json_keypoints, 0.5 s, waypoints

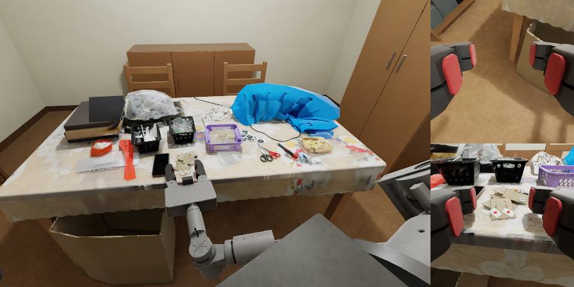R 794 -285 37, 93 -31 -21, -32 -95 -1, 106. L 693 445 3, 72 5 -69, 2 -100 -5, 106. Base. Head -32 36. Camera 123 -30 682, 68 -43 -59, -53 -85 1
{"right": {"points": [683.2, -248.0, 62.7, 814.4, -225.2, 37.7, 774.6, -344.7, 37.0]}, "left": {"points": [606.1, 438.9, 86.0, 693.8, 381.9, -0.3, 691.3, 507.7, 6.2]}, "base": [0.0, 0.0, 0.000], "head": [-0.558, 0.623]}

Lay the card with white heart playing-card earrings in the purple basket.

{"right": {"points": [682.4, -244.9, 57.1, 813.6, -221.8, 32.6, 774.2, -340.9, 30.7]}, "left": {"points": [606.1, 439.0, 86.0, 693.7, 382.0, -0.3, 691.3, 507.8, 6.1]}, "head": [-0.557, 0.623]}
